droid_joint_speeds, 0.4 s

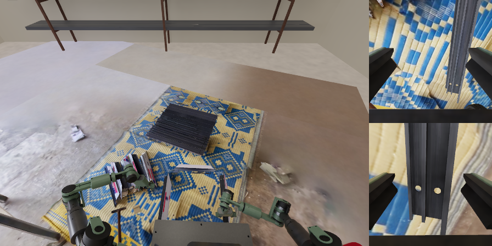R joints 135 -84 -146 -82 35 103 68, 314 -214 45, 9 -22 -97, 0 -98 22, 71. L joints 41 41 -22 -100 -74 66 -58, 439 390 182, 0 -19 -98, 0 -98 19, 74. Camera -43 76 1418, 70 3 -72, 4 -100 -1

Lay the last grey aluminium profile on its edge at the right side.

[0.03, 0.00, 0.04, -0.10, 0.03, 0.13, 0.03, 0.00, 0.00, 0.00, 0.00, 0.00, 0.00, 0.00, 0.00, 0.00]
